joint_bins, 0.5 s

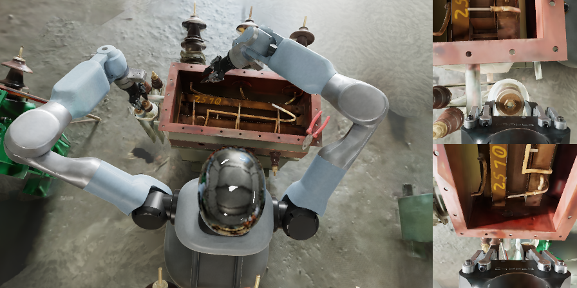R joints -113 -69 87 83 -89 25 46, 507 111 807, 1 64 -77, -100 2 0, 32. L joints 88 38 -46 -95 -44 7 67, 432 359 684, -2 -14 -99, -100 8 1, 49. Camera -42 33 1701, 30 1 -95, 7 -100 2

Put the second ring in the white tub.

128 128 128 128 128 128 128 80 129 130 132 127 126 126 123 17
